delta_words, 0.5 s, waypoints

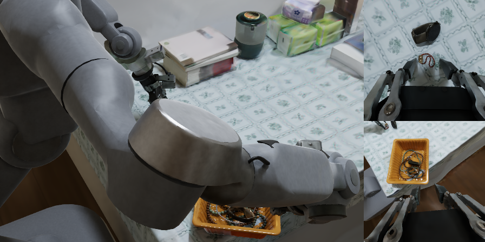R 229 784 647, 1 87 50, 100 -1 -1, 40. L -36 936 1174, 43 90 -1, -2 0 -100, 61. Camera 957, 0 63 77, 100 0 0

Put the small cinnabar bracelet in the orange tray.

R right 0 tipaway 0 open 1 L right 2 down 9 away 2 ccw 1 close 52
